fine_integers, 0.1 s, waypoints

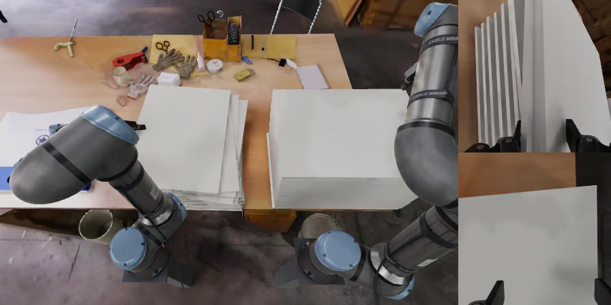R 482 -616 393, 1 21 -98, -5 -98 -21, 88. L 494 394 161, 43 -75 -49, -6 -57 82, 46. Camera -153 -11 1030, 52 3 -85, 1 -100 -2
48245,-61581,39334,-29256,680,-104,8760,49430,39414,16069,21193,1952,5186,4554

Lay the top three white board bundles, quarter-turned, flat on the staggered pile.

48232,-61593,39354,-29400,584,-95,8760,49371,39415,15190,21216,1932,5177,12
